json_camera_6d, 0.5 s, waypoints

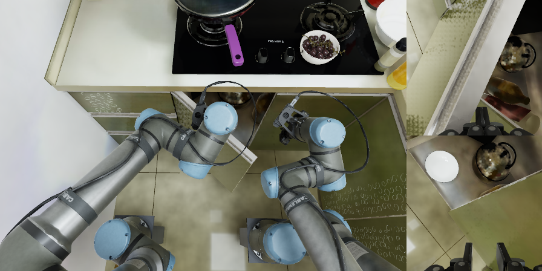R 317 -35 883, 1 -11 99, 58 -81 -9, 29. L 79 -42 828, 12 -2 99, 25 -97 -5, 0. Camera 1409, -1 -38 -93
{"right": {"position": [0.317, -0.035, 0.883], "rotation": [-0.815, -0.576, -0.060, 0.579, -0.810, -0.094], "gripper": 0.029}, "left": {"position": [0.079, -0.042, 0.828], "rotation": [-0.961, -0.254, 0.109, 0.249, -0.967, -0.050], "gripper": 0.000}}

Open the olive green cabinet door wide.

{"right": {"position": [0.318, -0.028, 0.910], "rotation": [-0.866, -0.497, -0.050, 0.499, -0.860, -0.101], "gripper": 0.029}, "left": {"position": [0.053, -0.025, 0.822], "rotation": [-0.961, -0.254, 0.108, 0.250, -0.967, -0.047], "gripper": 0.000}}
